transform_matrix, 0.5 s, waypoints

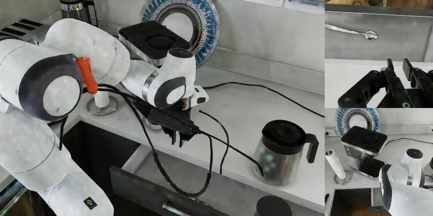R 285 302 114, -1 0 -100, -88 48 1, 24. Camera 193 -501 909, 4 78 -63, 100 -5 0
matrix: -0.481 -0.877 -0.005 0.285 -0.877 0.481 0.004 0.302 -0.001 0.007 -1.000 0.114; gripper: 0.024

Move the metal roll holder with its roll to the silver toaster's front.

matrix: -0.466 -0.884 0.030 0.185 -0.875 0.466 0.129 0.407 -0.128 0.033 -0.991 0.220; gripper: 0.030
